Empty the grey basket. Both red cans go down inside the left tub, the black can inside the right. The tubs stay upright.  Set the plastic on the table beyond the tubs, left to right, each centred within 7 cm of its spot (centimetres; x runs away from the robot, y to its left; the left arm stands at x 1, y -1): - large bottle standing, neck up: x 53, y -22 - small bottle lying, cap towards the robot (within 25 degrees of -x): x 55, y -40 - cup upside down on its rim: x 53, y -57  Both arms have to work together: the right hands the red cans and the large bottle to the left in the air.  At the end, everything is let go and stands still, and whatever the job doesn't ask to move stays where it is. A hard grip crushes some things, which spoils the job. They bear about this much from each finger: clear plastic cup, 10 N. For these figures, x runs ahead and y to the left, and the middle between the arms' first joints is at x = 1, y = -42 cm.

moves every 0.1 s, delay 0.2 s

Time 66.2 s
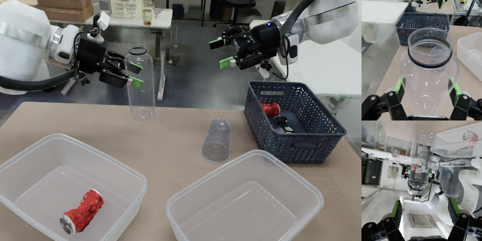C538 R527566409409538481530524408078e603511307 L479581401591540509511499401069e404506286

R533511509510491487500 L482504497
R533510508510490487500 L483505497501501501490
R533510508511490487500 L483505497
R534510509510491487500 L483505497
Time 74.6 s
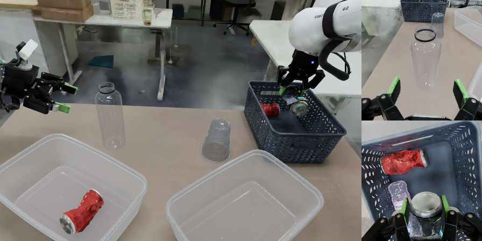C538 R598598430501598518600501490054e604508301 L435599397591541509510500401083e399507290

R487474476500495499490
R483490471500494499490
R483495470500494500490
R483500470500494500490
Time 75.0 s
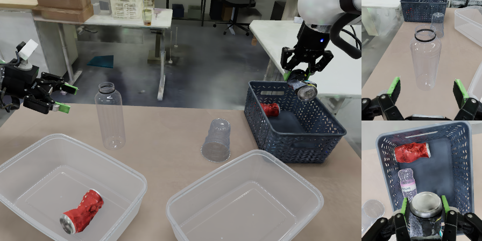C538 R592586422500598518600500497054e605505292 L435599397591541509510500401083e399507290

R483501470500494500490
R482502470500494499490
R483502471501494499490
R482501471501494500490
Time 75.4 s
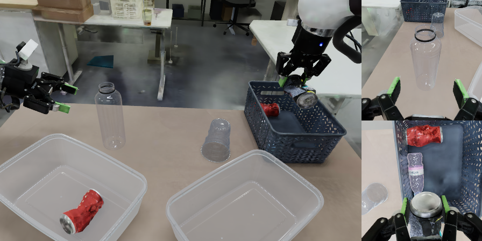C538 R583586408499599517600500508054e607503280 L435599397591541509510500401083e399507290

R482501470500494500490
R482502470500494500490
R482502470500494500490
R482502470500494500490
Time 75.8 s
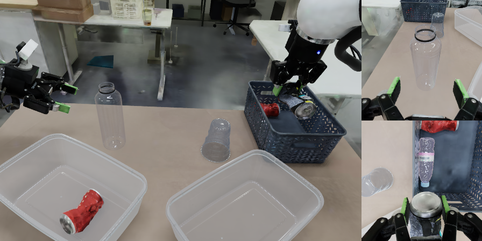C538 R576586398498599517599499516054e609502272 L435599397591541509510500401083e399507290

R482501471500494500490
R482502470500494500490
R483502470500494501490
R483501469500493501490
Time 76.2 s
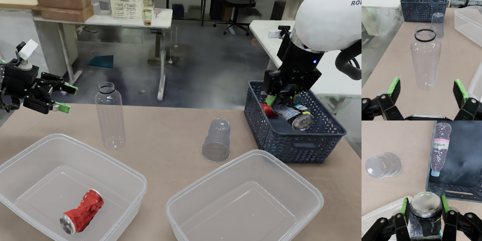C538 R568587386496599517597499526054e611503263 L435599397591541509510500401083e399507290

R482501470500493500490
R481502470500494500490
R482502470500495500490
R483502470500495500490
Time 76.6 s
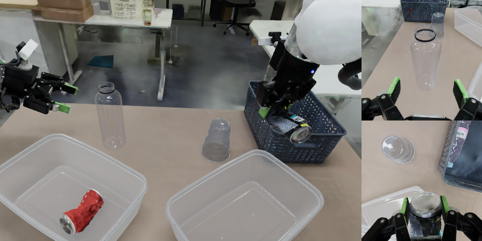C538 R559588372494598516593500537054e614504254 L435599397591541509510500401083e399507290

R482501470500494500490
R482502470500494500490
R483502470500494500490
R483503470500494500490
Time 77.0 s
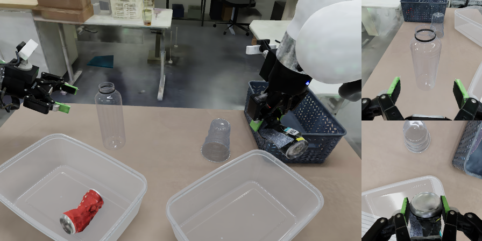C538 R552588362493598516590499544054e617506249 L435599397591541509510500401083e399507290

R482503470500494501490
R483507471500494501490
R484511472500494500490
R485518476500495500490
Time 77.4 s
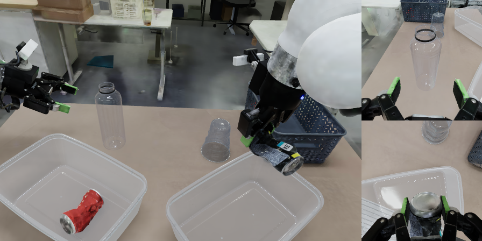C538 R544590348491598515584500553054e620508244 L435599397591541509510500401083e399507290

R486523479500496500490
R491528485500497501490
R493531488501498501490
R496534494
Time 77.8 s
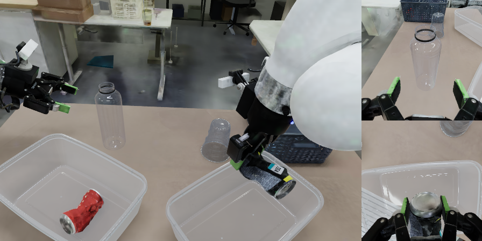C538 R539598341490599514581499558054e621508243 L435599397591541509510500401083e399507290

R497535497
R498535500
R499534500
R499535499
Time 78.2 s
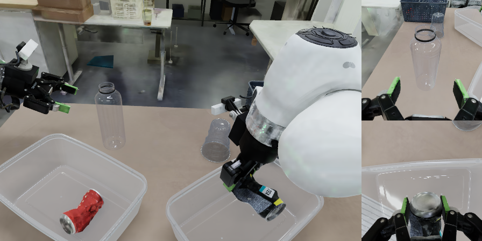C538 R538612339490598515581500559054e619507247 L435599397591541509510500401083e399507290

R500532500
R500520500
R500516501
R500515500
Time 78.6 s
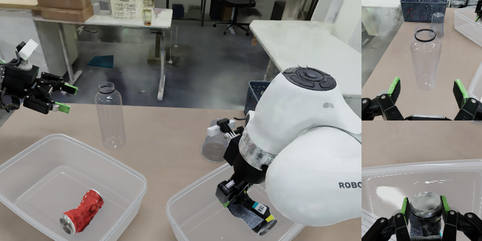C538 R538625339490598515581500559054e614504254 L435599397591541509510500401083e399507290

R500520500
R500515500
R500510500
R501508500
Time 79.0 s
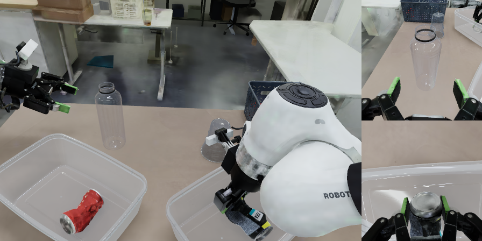C538 R537631339490598514581500559054e611504257 L435599397591541509510500401083e399507290

R501509500
R501508500
R501508500
R501508500
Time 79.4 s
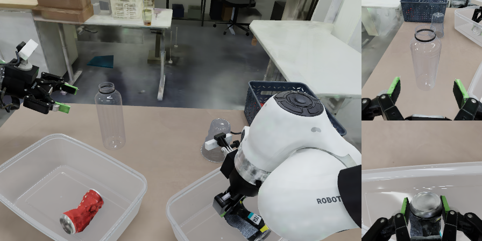C538 R537634339489598514581500559054e609503260 L434599397591541509510500401083e399507290

R500506500
R500502500
hold
hold
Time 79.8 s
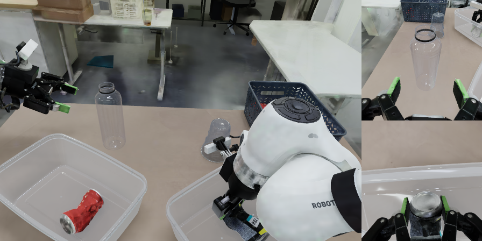C538 R537636339489598515581500559054e608503261 L434599397591541509510500401083e399507290

hold
R501500500500500499514
R501500500500500500511
R501500500500500500511
R500500500500500500505
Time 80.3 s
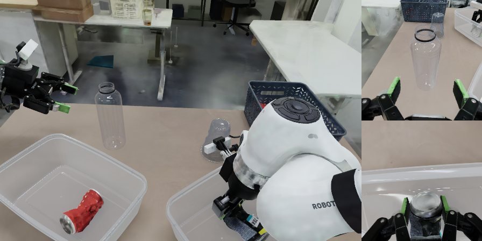C538 R537636339490598515581499559060e608503261 L434599397591541509510500401083e399507290

R500480499
R500459499
R501441498
R501441497
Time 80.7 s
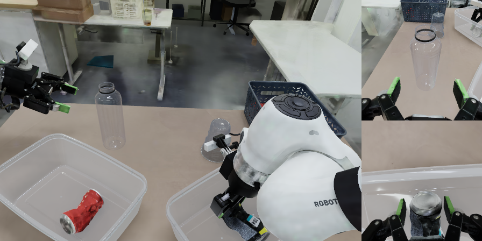C538 R537625340490598516581499559065e612505255 L434599397591541509510500401083e399507290

R501445500
R502444501
R508449509501497499500
R514455518502494498500
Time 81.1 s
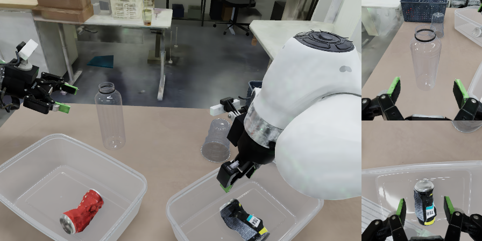C538 R537604340490598515581499559065e620508245 L434599397591541509510500401083e399507290

R517472525503494497500
R517482527503494497500
R517493527504493497500
R518496529504493498500
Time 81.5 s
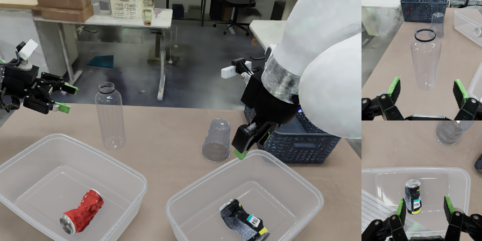C538 R544590349492598520575493565065e622509243 L434599397591541509510500401083e399507290

R519499530504493498500
R518500530504493497500
R518501531504493497500
R517500530504493498500
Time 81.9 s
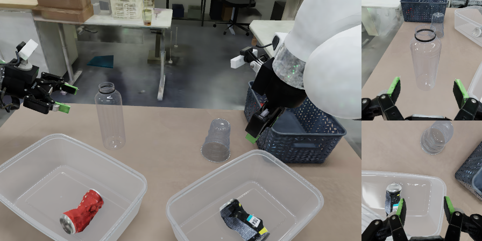C538 R552588362493597525568486572065e621507246 L434599397591541509510500401083e399507290

R518500530504493498500
R518500530504493498500
R518501530504493497500
R518501531504493497500
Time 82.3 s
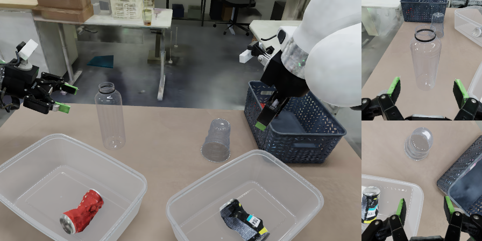C538 R559588374494595530560479578065e619506251 L434599397591541509510500401083e399507290

R518500530504493498500
R518500530504493498500
R519501530504493498500
R518501531504493497500
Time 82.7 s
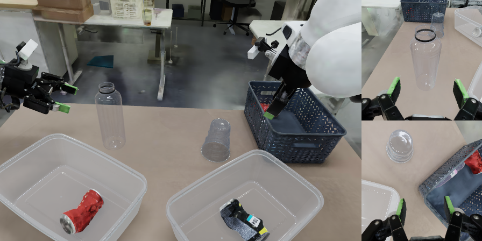C538 R567588387494593536550472582065e617504257 L434599397591541509510500401083e399507290

R518501531505492497500
R518500530505493498500
R518501529504493498500
R518501530504493498500
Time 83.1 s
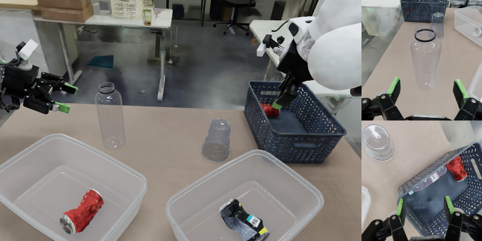C538 R576588401494590542539463584065e616503264 L434599397591541509510500401083e399507290

R516500531504493498500
R516501530504493498500
R517500530504493498500
R517500531504492498500
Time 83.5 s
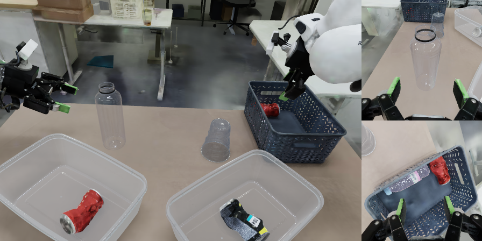C538 R584588414493588547529457585065e614503272 L434599397591541509510500401083e399507290

R517501530504492498500
R516501530504493498500
R516502530504493498500
R517504531505493498500
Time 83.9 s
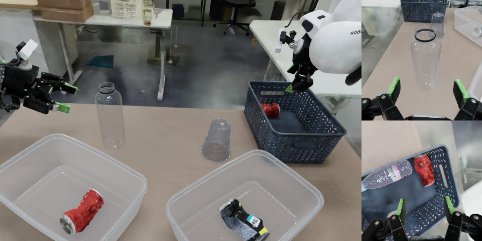C538 R590588425491586551519451585065e612503280 L434599397591541509510500401083e399507290

R516509530505492498500
R515515527505492498500
R507510516503495499500
R504513510502496499500
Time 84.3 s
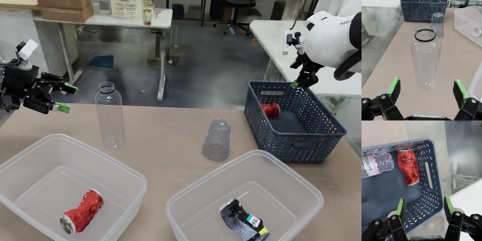C538 R598591436488582556508445583065e608504289 L434599397591541509510500401083e399507290

R502515506502496499500
R506520509503496499500
R503513507502498499500
R499508503501498500500
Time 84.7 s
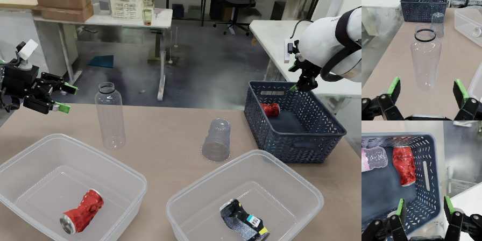C538 R600598440487581557502442582065e605506294 L434599397591541509510500401083e399507290

R500508500
R501511500501499500500
R500509501
R499508500501499500500
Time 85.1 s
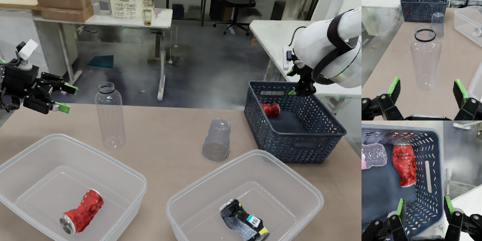C538 R600601441486580558500441581065e603507297 L434599397591541509510500401083e399507290

R501508500501498499500
R501508501
R500507501
R499504501
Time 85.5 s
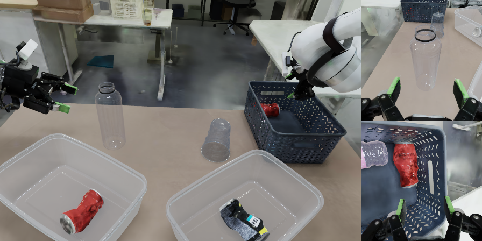C538 R600604441485580559498441580065e602508299 L434599397591541509510500401083e399507290

R500501500
hold
hold
R500513501
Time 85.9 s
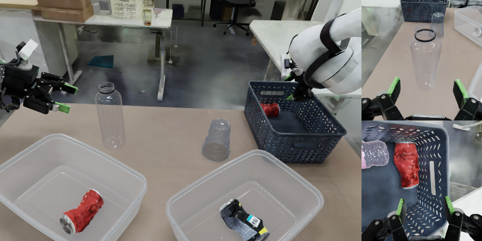C538 R600605441485580559498440580065e601508301 L434599397591541509510500401083e399507290

R500525501499499500500
R501534503498499500500
R500531505498499500500
R499528507
R498528508499500500500
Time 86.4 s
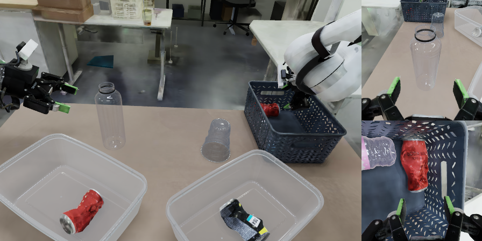C538 R600617441485581556497443582065e598511307 L434599397591541509510500401083e399507290

R499517508
R498512509
R497510509
R497514509
